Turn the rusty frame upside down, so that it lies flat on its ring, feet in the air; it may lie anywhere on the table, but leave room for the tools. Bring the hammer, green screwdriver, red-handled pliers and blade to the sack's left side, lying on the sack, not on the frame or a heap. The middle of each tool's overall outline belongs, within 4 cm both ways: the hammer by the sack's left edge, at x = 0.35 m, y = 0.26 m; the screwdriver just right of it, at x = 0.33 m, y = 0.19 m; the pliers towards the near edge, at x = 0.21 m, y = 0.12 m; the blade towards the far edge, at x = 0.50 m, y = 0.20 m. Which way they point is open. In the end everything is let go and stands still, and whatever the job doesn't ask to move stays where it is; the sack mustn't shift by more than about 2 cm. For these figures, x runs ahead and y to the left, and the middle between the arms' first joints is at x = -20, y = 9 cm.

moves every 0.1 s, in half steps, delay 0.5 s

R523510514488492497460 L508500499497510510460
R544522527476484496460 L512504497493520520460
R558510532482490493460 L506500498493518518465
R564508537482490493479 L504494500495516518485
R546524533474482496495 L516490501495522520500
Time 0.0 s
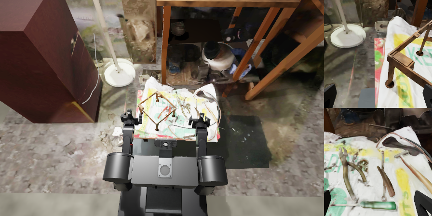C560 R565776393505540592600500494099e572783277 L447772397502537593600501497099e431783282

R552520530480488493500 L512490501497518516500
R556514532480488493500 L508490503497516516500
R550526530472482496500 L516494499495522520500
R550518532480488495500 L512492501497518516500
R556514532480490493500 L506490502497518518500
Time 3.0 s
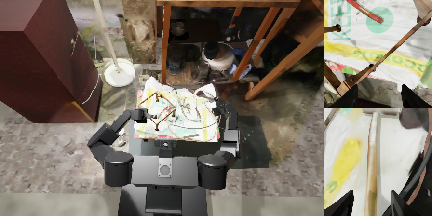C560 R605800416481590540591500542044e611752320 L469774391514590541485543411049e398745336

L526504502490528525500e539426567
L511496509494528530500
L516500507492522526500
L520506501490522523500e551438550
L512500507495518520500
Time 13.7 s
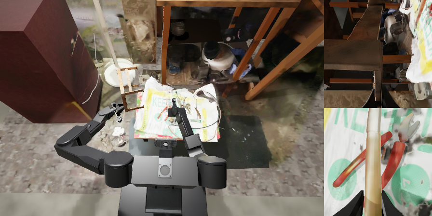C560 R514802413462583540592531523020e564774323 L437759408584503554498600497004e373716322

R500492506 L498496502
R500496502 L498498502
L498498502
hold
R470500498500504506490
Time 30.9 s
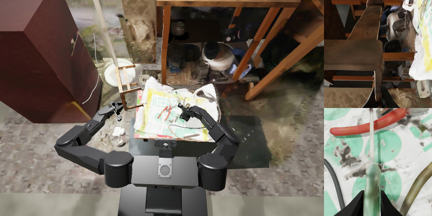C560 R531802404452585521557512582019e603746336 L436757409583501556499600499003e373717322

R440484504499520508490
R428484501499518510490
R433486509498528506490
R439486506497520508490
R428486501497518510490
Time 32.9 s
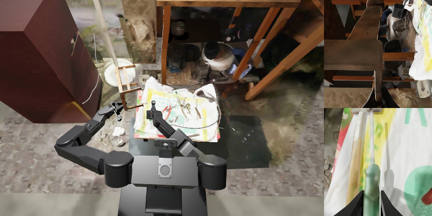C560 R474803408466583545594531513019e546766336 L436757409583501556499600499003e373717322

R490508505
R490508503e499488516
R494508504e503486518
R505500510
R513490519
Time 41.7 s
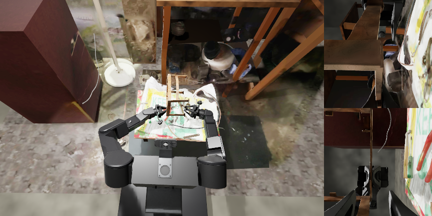C560 R537778410405500532500600499039e592768317 L513775408596500529500600499003e413744350

R451498513
R461498511
R465500514
R459498513
R459494511
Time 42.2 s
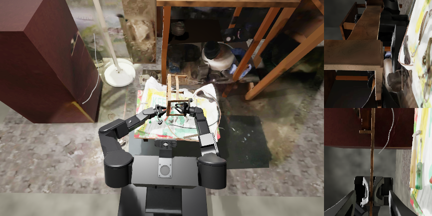C560 R520776415405499531499600500039e584769323 L513775408596500529500600499003e413744350

R467496510
R473498508
R473498508
R473496506
R473494508
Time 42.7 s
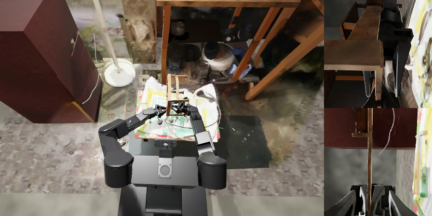C560 R513776417405499531499600500039e579769326 L513775408596500529500600499003e413744350

R477494506
R482496505
R486496503
R488496503
R488496503
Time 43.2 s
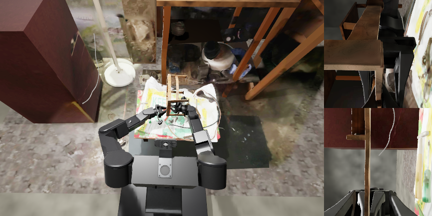C560 R510777418405500531499600500039e576769328 L513775408596500529500600499003e413744350

R488496503
R488496503
R492496501
R496498502
hold
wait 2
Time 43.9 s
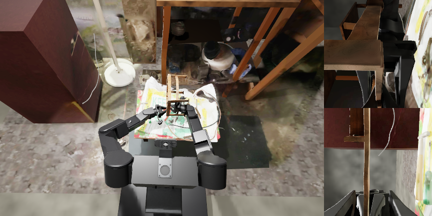C560 R508776418405500531499600500039e575769328 L513775408596500529500600499003e413744350

hold
R498496500498500500461
R498490500498500500461
R498490498500500500475
R498492498502500500495
R500496498
R500496498
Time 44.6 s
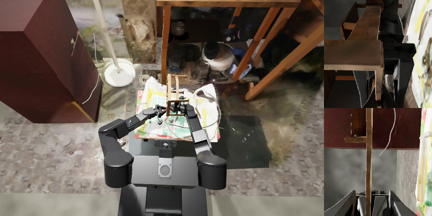C560 R507776419405500531500600499025e575769329 L513775408596500529500600499003e413744350

R500496498
R500496498
R500496498
hold
hold
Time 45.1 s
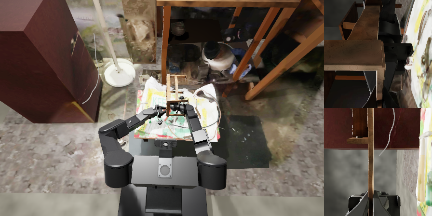C560 R507775419405500531500600499003e575769329 L513775408596500529500600499003e413744350

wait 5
L500500500500500502533
L500500500500500502533
L498504500500500502526
R502494504 L490518503498498504506
R502492504 L490520503
R502492504 L492518503
R502492504 L492516501
R502494504 L464512493
R502494504 L437506483
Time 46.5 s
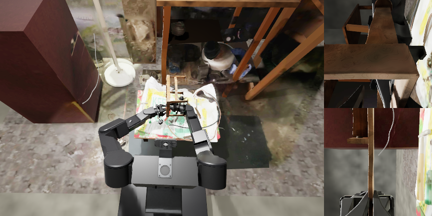C560 R507777418405501531500600498003e575769328 L514772407596499528501600500035e413743350

R502494504 L441508486
R532494506500504500498 L457514485490492499500
R562494506500508500498 L479506480484490493500
R586494508502512500498 L476504474482490493500
R568502503500510500498 L473506484488492497500
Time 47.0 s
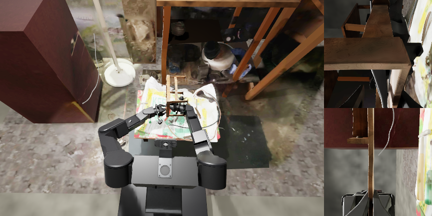C560 R507777418405501531500600498003e576769328 L510773407596500528500600501035e411743349

R558512496498508502498 L486504495486490497500
R559514492496506502498 L504502498480486493500
R577512495498510502498 L511504491480486493500
R566510499498510500498 L509506487486492495500
R564510497498510500498 L509502489486492493500
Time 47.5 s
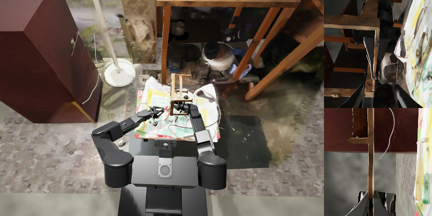C560 R519774420407501536501600500003e580768327 L501776405594502535500600493035e404742345

R563512494498508502498 L508504497480488493500
R579512496498510502498 L511506493480486493500
R566514499496510500498 L513502489486492493500
R568516499494510500498e515504481 L517500485486494493500
R571518495496508502498e513504481 L517502491482488493500
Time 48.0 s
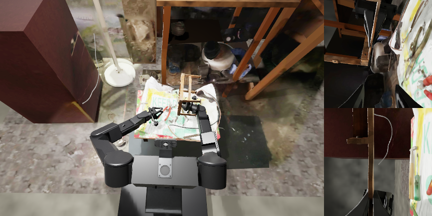C560 R531774421409501541501600500003e587767323 L501777407588505547505598480035e403743343

R582518498496512502498 L519504491479486490500
R558522496494510502498 L519502487486494493500
R562520496494510502498 L519502487482490493500
R563518494496508502498 L514508495473480492500
R564518497496508500498 L523508490471480488500
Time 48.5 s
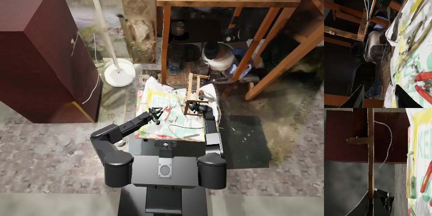C560 R545773421411500546501600502003e592766321 L501779409582510556510594468035e403745341

R564516499496510500498 L527508488471480488500
R546514497496508502498 L525508490471480490500
R532510496496506502498 L523508492471480490500e523532486
R522510496 L523508494471478488500e527534484
R518510495 L523508492471476486500
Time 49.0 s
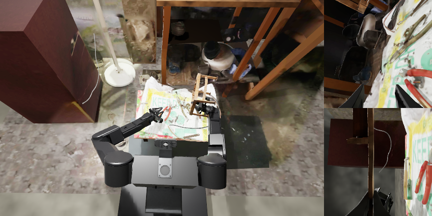C560 R558774421414500550501600501003e595766319 L502782410572519567520586454035e405748340

R516512495 L523508492471478490500
R516512495 L523506494471478490500
R514512495 L522506496473478488500
R508510497 L523510492471478488500
R502506498 L521514491469478490500
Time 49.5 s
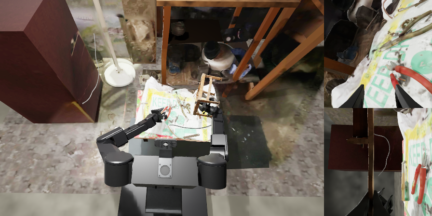C560 R562774421415501553501600500003e597765318 L504786411557534575537571440035e410754339

L518512495471478490500
L518512499471476490500
L516518499469476490500
L514522497469476492500
L512524499469476492500
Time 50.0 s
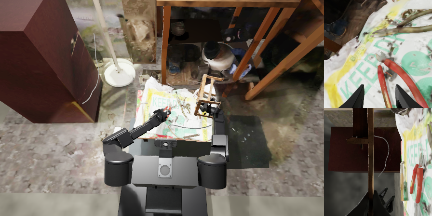C560 R564776421416501554501600498003e598765317 L507789411543551575554552434035e418759339

L514524499469476492500
L512522499469474492500
L514520501469474492500e552516498
L514516503471474492500
L512512501482484493500
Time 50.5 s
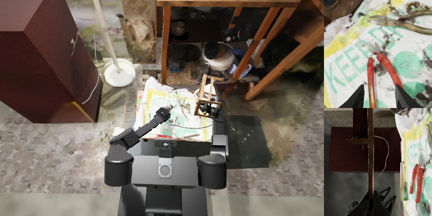C560 R564776421416501554500600498003e598765317 L510791412531566568571531437035e428762340

L510516497482488495500
L504518500474482494500
L510512503480484495500
L516504505482484495500
L511502509478480494500
